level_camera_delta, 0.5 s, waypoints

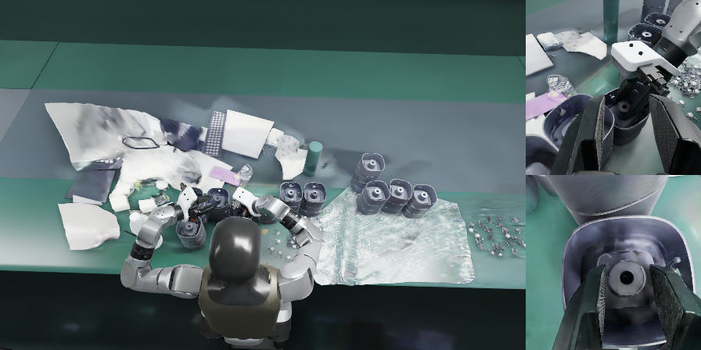R -66 1062 512, -58 77 28, 45 1 89, 30. L -149 917 472, 79 34 51, 55 -3 -84, 30. Camera 1141, 1 85 53, 100 -2 0

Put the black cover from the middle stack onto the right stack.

R500502499500500501482 L501499499501500501499
